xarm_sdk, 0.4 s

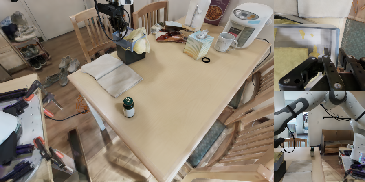R 654 313 141, -3 0 -100, -34 94 1, 24. Camera 349 -429 562, 32 54 -78, 86 -50 0
arm.set_servo_cartesian([653.8, 312.9, 141.5, 179.6, -1.4, -160.0])
arm.set_gripper_position(228)

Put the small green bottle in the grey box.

arm.set_servo_cartesian([646.1, 293.8, 201.1, 179.7, -1.4, -159.9])
arm.set_gripper_position(798)
